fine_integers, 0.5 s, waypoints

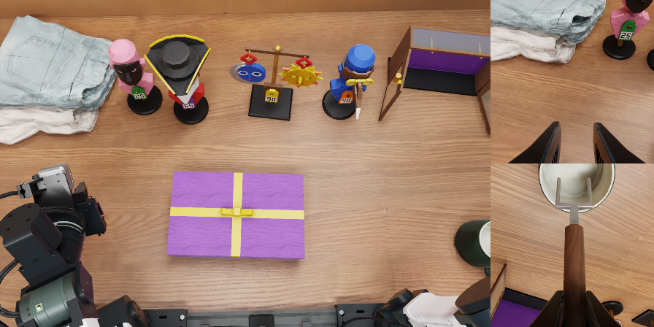R 182 -455 228, 20 7 -98, -35 94 -1, 14. L 234 321 205, 81 15 -57, 19 -98 1, 22. Camera 34 33 899, 33 -1 -94, -2 -100 0
18216,-45526,22786,-5172,28845,460,1362,23402,32084,20487,-27003,-2659,-14130,2195

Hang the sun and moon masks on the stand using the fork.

17262,-45647,15370,-5383,28924,761,0,23404,32079,20490,-27004,-2642,-14134,2180
